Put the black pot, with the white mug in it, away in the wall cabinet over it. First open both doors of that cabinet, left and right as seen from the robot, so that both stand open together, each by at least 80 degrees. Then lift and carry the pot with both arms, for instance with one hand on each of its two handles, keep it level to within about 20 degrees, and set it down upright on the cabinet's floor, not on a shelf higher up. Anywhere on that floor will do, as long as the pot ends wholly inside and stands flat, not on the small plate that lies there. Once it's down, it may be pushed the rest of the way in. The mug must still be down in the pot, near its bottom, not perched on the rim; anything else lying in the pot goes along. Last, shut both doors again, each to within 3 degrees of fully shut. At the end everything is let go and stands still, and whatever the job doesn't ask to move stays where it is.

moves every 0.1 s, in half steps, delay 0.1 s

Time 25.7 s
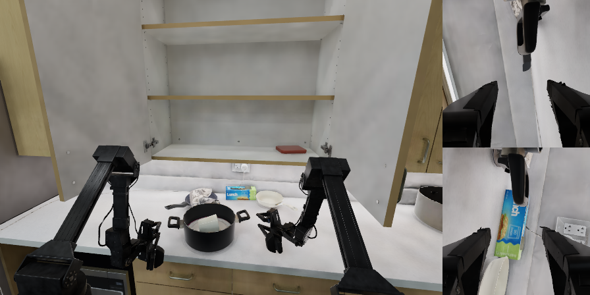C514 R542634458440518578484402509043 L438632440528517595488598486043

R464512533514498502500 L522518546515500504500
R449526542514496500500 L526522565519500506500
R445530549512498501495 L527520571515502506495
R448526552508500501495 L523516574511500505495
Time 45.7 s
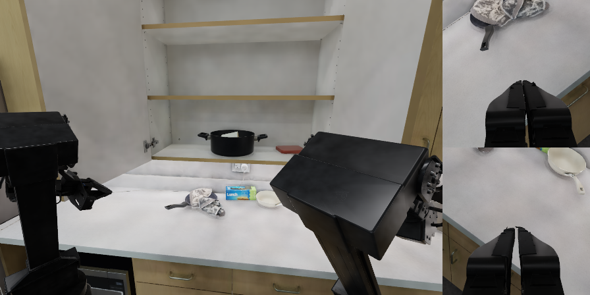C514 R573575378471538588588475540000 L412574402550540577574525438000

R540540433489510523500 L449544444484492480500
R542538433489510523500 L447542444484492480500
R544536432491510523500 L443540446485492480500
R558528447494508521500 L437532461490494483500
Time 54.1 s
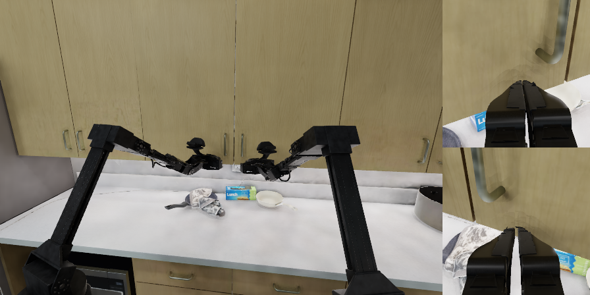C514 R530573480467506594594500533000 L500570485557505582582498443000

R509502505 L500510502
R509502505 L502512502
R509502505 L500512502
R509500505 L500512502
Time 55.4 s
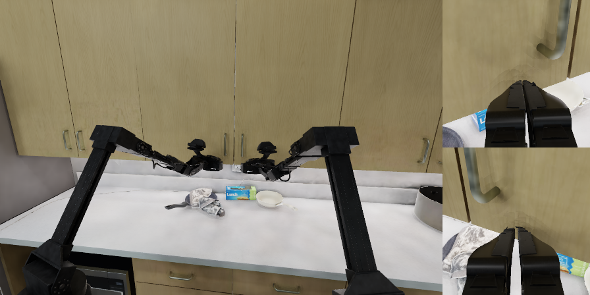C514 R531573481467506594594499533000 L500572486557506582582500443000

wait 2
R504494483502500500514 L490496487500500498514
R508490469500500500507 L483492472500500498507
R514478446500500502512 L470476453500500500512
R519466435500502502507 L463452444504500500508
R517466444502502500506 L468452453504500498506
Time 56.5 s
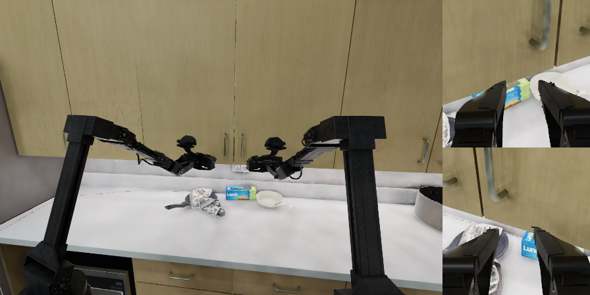C514 R536565467467505594594499533030 L492565472558506582582501442029

R509488471 L483478476
R502498484 L490488487
R499504492 L495498493
R499506494 L497496494
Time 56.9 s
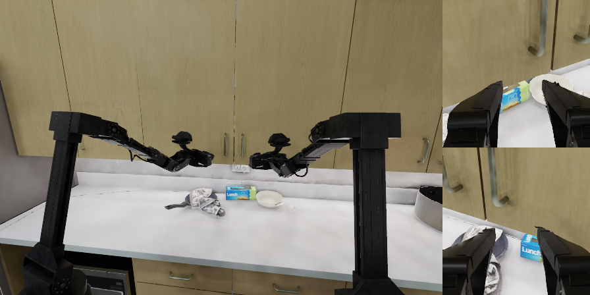C514 R537561463467505594594498533034 L489561469558505581581501442034

R501506494 L496494496
R501506494 L496494496
R499502494 L498496496
hold
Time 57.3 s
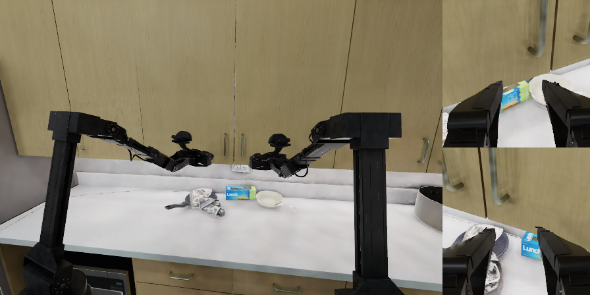C514 R537561462467505594594499533035 L489561468558506581582500442034

hold
hold
hold
hold
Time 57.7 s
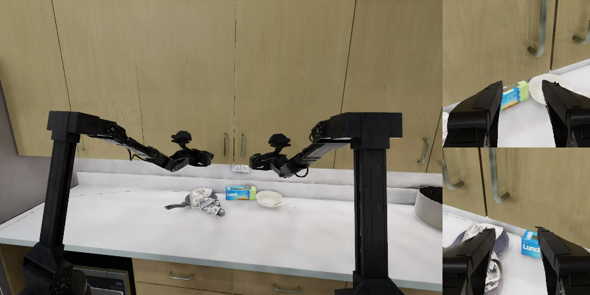C514 R537562462467506594594499533035 L489561468558506581582500442034

hold
hold
hold
hold
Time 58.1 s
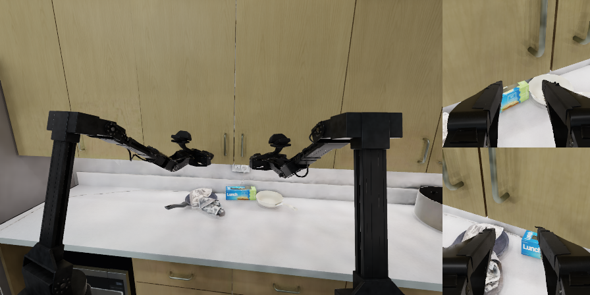C514 R537562462467506594594499533035 L489561468558506581582500442034

hold
hold
hold
hold
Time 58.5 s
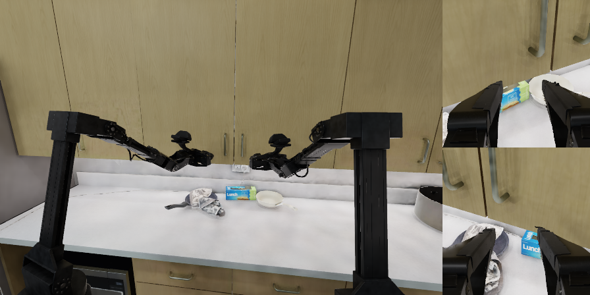C514 R537562462467506594594499533034 L489561468558506581582500442034

hold
hold
hold
hold
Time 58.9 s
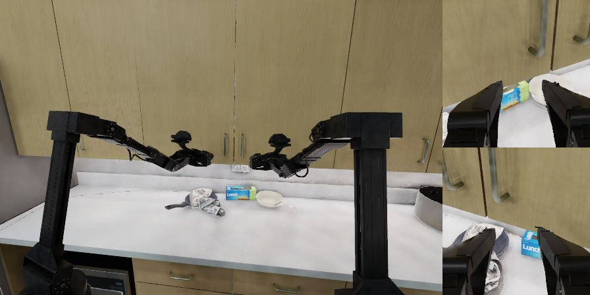C514 R537562462467506594594499533034 L489561468558506581582500442034

done
